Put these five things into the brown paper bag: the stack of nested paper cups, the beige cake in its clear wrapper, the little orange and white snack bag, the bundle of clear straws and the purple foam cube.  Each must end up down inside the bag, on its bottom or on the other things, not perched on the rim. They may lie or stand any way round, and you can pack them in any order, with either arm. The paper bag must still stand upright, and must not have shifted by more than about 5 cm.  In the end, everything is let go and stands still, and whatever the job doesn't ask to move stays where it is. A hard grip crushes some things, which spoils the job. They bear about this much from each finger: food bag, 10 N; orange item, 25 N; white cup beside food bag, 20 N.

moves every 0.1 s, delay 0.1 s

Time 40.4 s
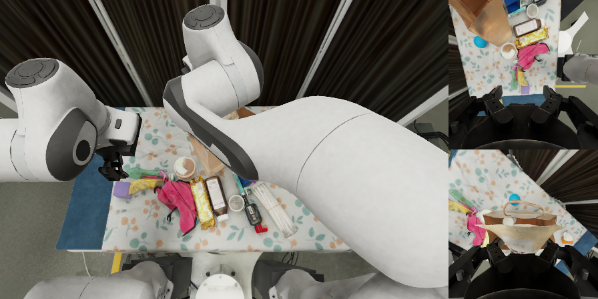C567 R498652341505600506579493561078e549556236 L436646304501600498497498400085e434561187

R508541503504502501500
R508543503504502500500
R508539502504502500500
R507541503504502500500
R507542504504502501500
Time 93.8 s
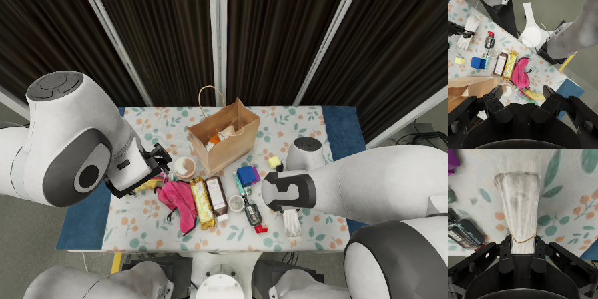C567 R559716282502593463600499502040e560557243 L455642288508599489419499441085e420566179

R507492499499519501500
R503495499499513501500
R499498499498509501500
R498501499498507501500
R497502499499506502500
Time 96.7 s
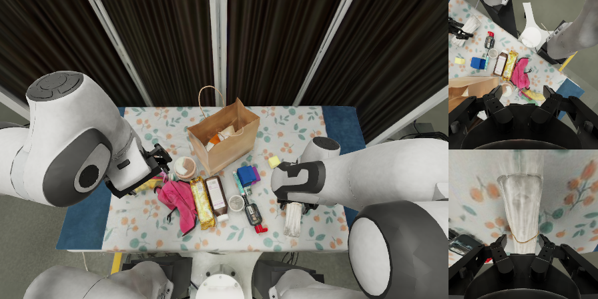C567 R562718282493591460598500482068e562560248 L455642288508599489419499441085e420566179

R509503539473497504500
R509507530480497503500
R511510527480497502500
R511509522481497502500
R512505521481497501500
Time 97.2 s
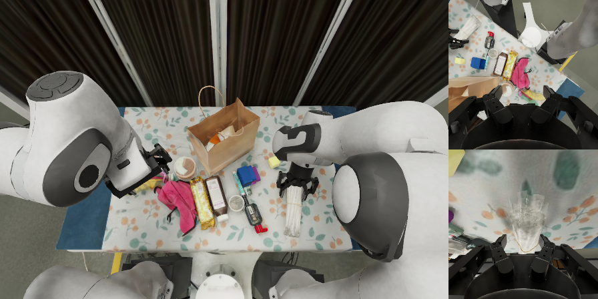C567 R562717293488578438599501483068e564568264 L455642288508599489419499441085e420566179

R512504518486497500500
R512503516488497500500
R511501513489497500500
R511499512490497500500
R511499512491497500500
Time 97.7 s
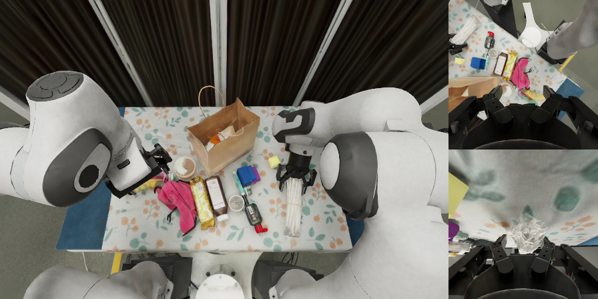C567 R562718299487567426599501484068e565578275 L455642288508599489419499441085e420566179

R512499511491497500500
R512499510491497499500
R512499510491497499500
R511499507493497499500
R510499505496498499500
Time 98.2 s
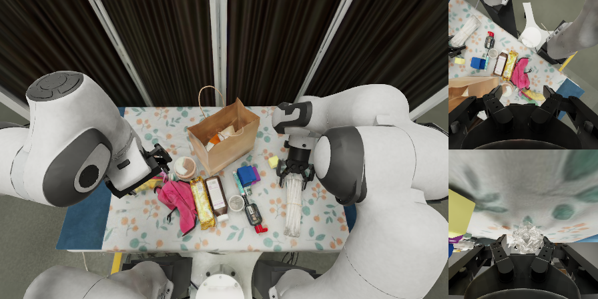C567 R563718302487559420599502485068e565584280 L455642288508599489419499441085e420566179

R510499502497498498500
R510497500498498498500
R510496500498498498500
R509495500498498498500
R507496500499499498466
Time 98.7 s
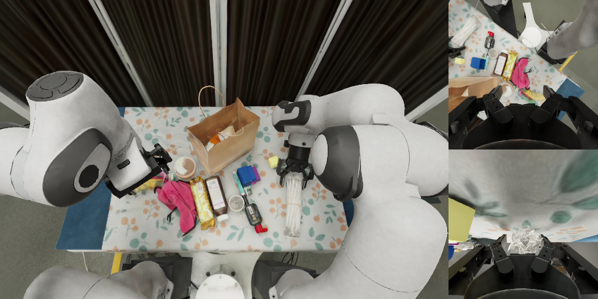C567 R564718303488557419599501486068e566587282 L455642288508599489419499441085e420566179

R504498500499499499466
R501500500500500499470
R499500499500500499479
R498500500500500499489
R498501500500500499492
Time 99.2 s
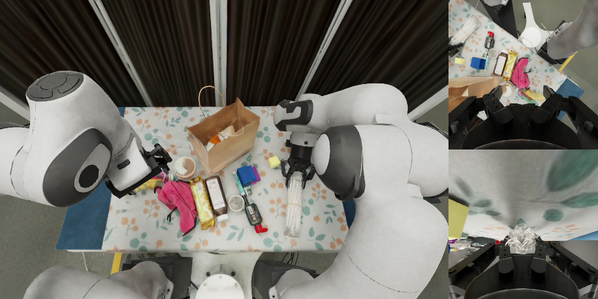C567 R566718303490557418599500488041e566587282 L455642288508599489419499441085e420566179

R498501500500501499493
R499501500500501499493
hold
hold
hold
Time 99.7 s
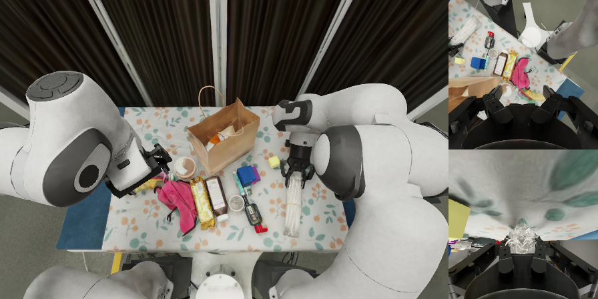C567 R565718303490557418599499487041e566586282 L455642288508599489419499441085e420566179

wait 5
R500478500
R500455500
R497435503503498501490
R494421508506497501490
R488420515513493502490
R484424518517491502490
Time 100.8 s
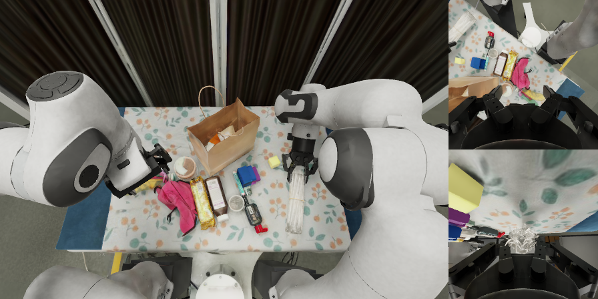C567 R565704307490558419599500488041e566580276 L455642288508599489419499441084e420566179

R480430519520488503490
R479435519522485503490
R479440521523484503490
R479444523525484503490
R480445524525484503490
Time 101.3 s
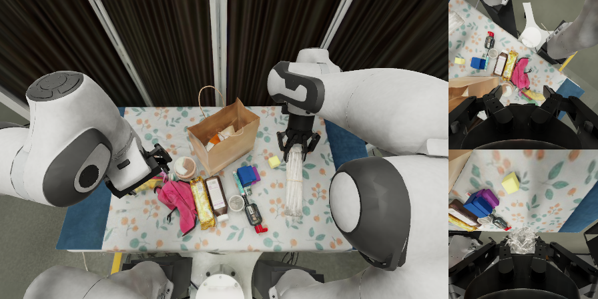C567 R556679320498578438600505502041e561565259 L455642288508599489419499441084e420566179

R481446524525483503490
R481446524525483503490
R481446524525483502490
R480446525525484502490
R480446525525484502490
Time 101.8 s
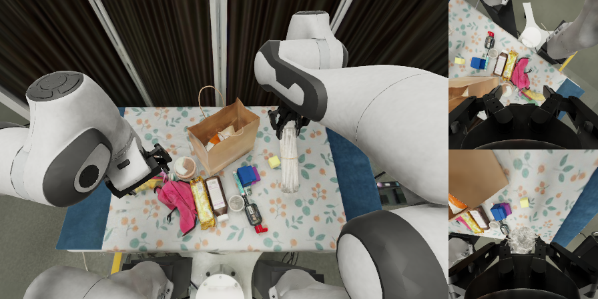C567 R547659333503593464598505520041e558558244 L455642288508599489419499441084e420566179

R480447526525483502490
R480447526525483502490
R480446526525483502490
R480446527525483502490
R480445527524483502490
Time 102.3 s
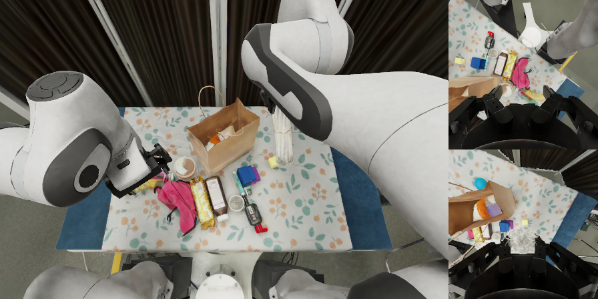C567 R540642344503600492593500536041e556555234 L455642288508599489419499441084e420566179

R479445528524484501490
R478444528524484501490
R477444529525484501490
R475446526523484501490
R473449522522485501490
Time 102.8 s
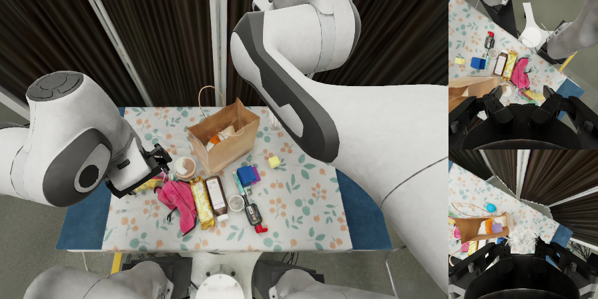C567 R531623357499598522586490549041e556554226 L455642288508599489419499441084e420566179

R466457511518487501490
R460465501515489501490
R467476495510492501490
R466484486507494500490
R466489480505496500490
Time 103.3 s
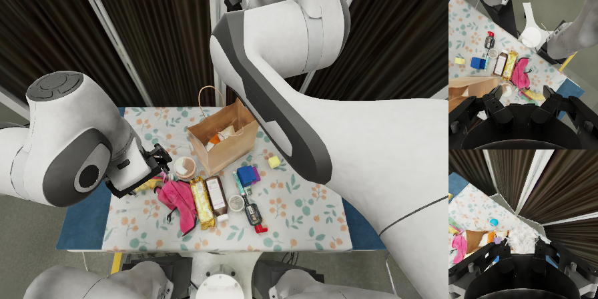C567 R519610362494592539580481556041e555553222 L455642288508599489419499441084e420566179

R464492477504498500490
R473494480503499500490
R478495481503499500490
R483496482
R485496483
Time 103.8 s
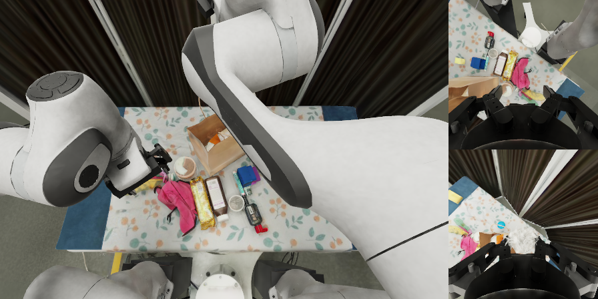C567 R506608357492591540579481558041e554553220 L455642288508599489419499441084e420566179

R485496483
R487496484
R490496485
R492496487
R494496487
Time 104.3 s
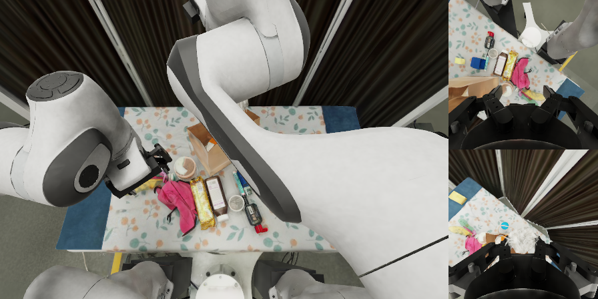C567 R501608354492591541579481559041e553553218 L455642288508599489419499441084e420566179

R494496488
R494496487
R496496488
R498496489
R501496491
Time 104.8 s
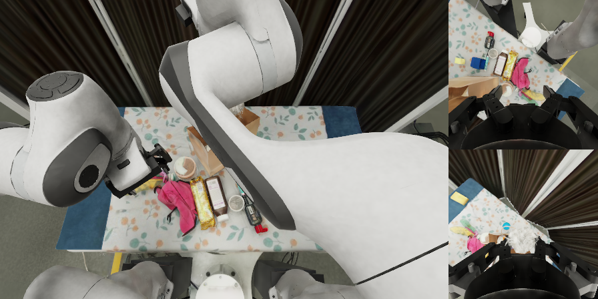C567 R498608352491591541579481558041e553553218 L455642288508599489419499441084e420566179

R502496492
R502497493
R501497495
R501499497
hold
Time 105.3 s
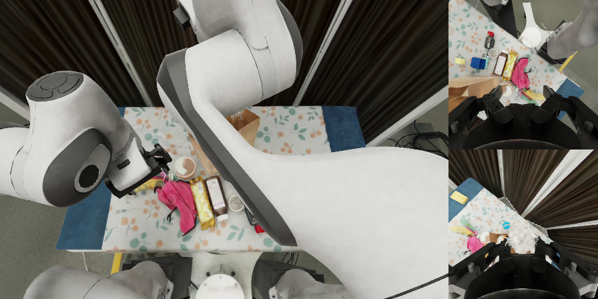C567 R498607350492590542579479558041e553553215 L455642288508599489419499441084e420566179

R501501502
R500501503
R499500503
R498500502
R498500502
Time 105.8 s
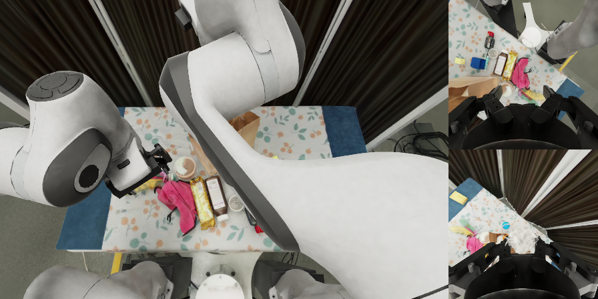C567 R499608350492590543579479558041e553553214 L455642288508599489419499441084e420566179

R498500502
R499500502
R499500502
R499500502
R499500502
R499499502
R499499502
R499499501
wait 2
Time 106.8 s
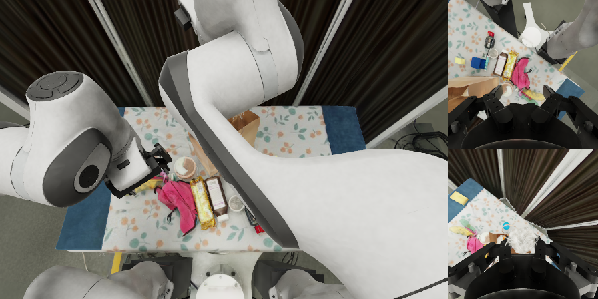C567 R498608350492590543579479558041e553553215 L455642288508599489419499441084e420566179

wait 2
R501515500
R502530501
R503537501
R504546499
R504549498
R505544497
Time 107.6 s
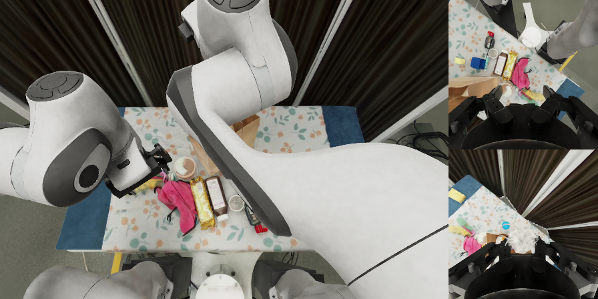C567 R498617351492590542578480559041e553553217 L455642288508599489419499441084e420566179

R505544495
R506545495
R506541495
R507544494
R507543494
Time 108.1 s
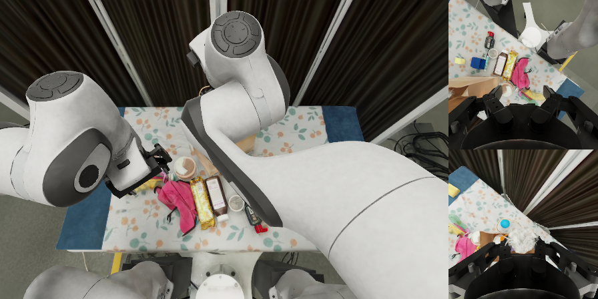C567 R499634351492590542578480559041e553553220 L455642288508599489419499441084e420566179

R507540495
R507529496
R507524496
R507520497
R508519497
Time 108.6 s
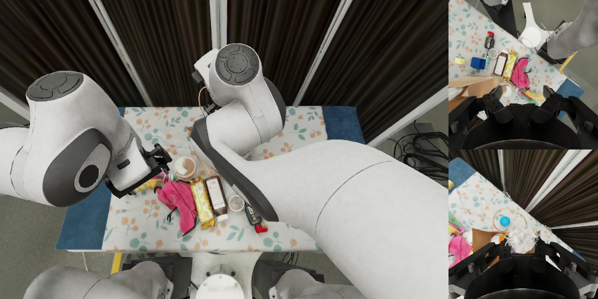C567 R500647350492591542578480560041e552554224 L455642288508599489419499441084e420566179

R508518497
R508516497
R508513497
R507512498
R507511498
